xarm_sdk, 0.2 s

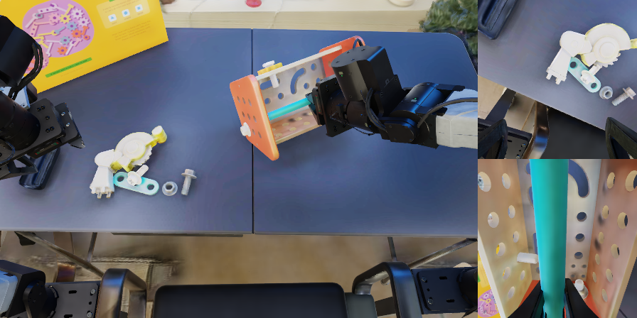R 349 -119 140, 69 31 -65, -59 -28 -76, 16. L 209 336 191, 16 -5 -99, 46 -88 12, 80. Camera -71 52 670, 48 -3 -88, -4 -100 1
right.set_servo_cartesian([348.8, -118.5, 139.8, -130.9, -0.6, -65.4])
right.set_gripper_position(134)
left.set_servo_cartesian([209.3, 335.6, 190.8, 173.2, -6.8, 28.5])
left.set_gripper_position(695)

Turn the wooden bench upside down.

right.set_servo_cartesian([315.8, -113.7, 169.6, -138.9, -0.6, -43.5])
right.set_gripper_position(0)
left.set_servo_cartesian([209.4, 335.7, 190.8, 173.2, -6.8, 28.5])
left.set_gripper_position(690)
